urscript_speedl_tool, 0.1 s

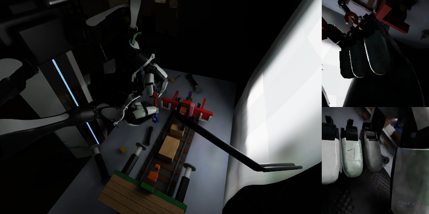R -30 510 454, 98 7 -19, -3 -89 -46, 20, tips 39 92 67, 40 46 71, 23 74 8, 39 72 -5, 53 72 -17. L -30 471 524, 19 19 -96, 79 56 27, 22, tips 28 -97 73, 31 -48 73, 20 -74 9, 32 -73 -5, 47 -73 -20. Camera 679, 0 73 68, 100 0 0

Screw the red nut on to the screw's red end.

speedl(in_tool([0.000, 0.000, 0.000, 0.00, 0.00, 0.00]), a=5) # right
rq_move(255) # right
set_thumb([0.000, 0.000, 0.000]) # right
set_index([0.000, 0.000, 0.000]) # right
set_middle([0.000, 0.000, 0.000]) # right
set_ring([0.000, 0.000, 0.000]) # right
set_little([0.000, 0.000, 0.000]) # right
speedl(in_tool([0.003, 0.001, 0.006, 0.00, 0.00, 0.00]), a=5) # left
rq_move(255) # left
set_thumb([0.000, 0.000, 0.000]) # left
set_index([0.000, 0.000, 0.000]) # left
set_middle([0.000, 0.000, 0.000]) # left
set_ring([0.000, 0.000, 0.000]) # left
set_little([0.000, 0.000, 0.000]) # left
